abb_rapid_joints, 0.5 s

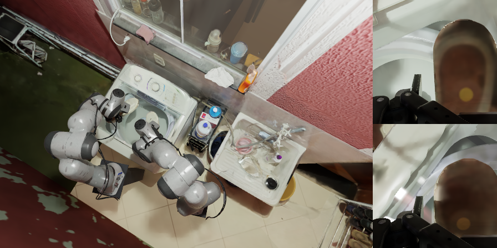R joints 39 15 12 -136 -1 139 34, 279 57 381, -15 -12 -98, -34 94 -7, 88. L joints -7 11 9 -142 25 134 26, 391 384 384, -28 32 -91, 68 73 4, 88. Camera 162 -201 1899, 19 4 -98, 21 -98 0
T_ROB_R: MoveAbsJ [39.5,15.2,12.1,-135.7,-1.1,139.3,33.7], vmax, fine, tool0;
T_ROB_R: g_MoveTo 87.5;
T_ROB_L: MoveAbsJ [-6.6,11.1,9.2,-142.2,24.9,133.8,25.9], vmax, fine, tool0;
T_ROB_L: g_MoveTo 87.6;

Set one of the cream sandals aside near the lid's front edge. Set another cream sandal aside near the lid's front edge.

T_ROB_R: MoveAbsJ [39.5,15.1,12.0,-135.8,-1.1,139.3,33.7], vmax, fine, tool0;
T_ROB_R: g_MoveTo 26.2;
T_ROB_L: MoveAbsJ [-6.4,11.4,9.3,-142.2,24.8,134.2,26.7], vmax, fine, tool0;
T_ROB_L: g_MoveTo 25.2;
